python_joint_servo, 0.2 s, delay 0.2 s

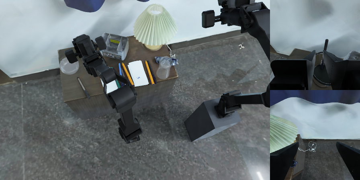R joints 0 70 75 -44 1 -1, 353 -232 284, 77 -2 -64, 0 -100 2, 86. L joints 16 96 50 22 4 0, 463 355 134, 89 19 -41, 22 -97 2, 17. Camera -165 266 900, 39 -11 -91, -26 -97 1
right.servo_j([-0.003, 1.222, 1.306, -0.776, 0.017, -0.012])
right.gripper.move(0.086)
left.servo_j([0.283, 1.684, 0.874, 0.380, 0.067, 0.008])
left.gripper.move(0.017)

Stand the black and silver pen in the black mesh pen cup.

left.servo_j([0.322, 1.682, 1.081, -0.056, 0.101, 0.045])
left.gripper.move(0.018)
